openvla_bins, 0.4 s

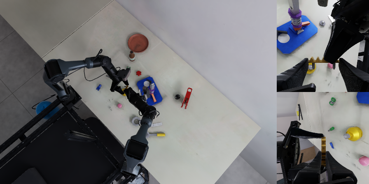R -69 -2 1226, -59 -52 62, 22 64 74, 9. L -85 -24 1232, 45 65 61, -37 76 -53, 66. Camera 1337, 0 -27 -96

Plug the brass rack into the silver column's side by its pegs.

127 128 128 128 128 127 0 128 128 128 128 128 128 200
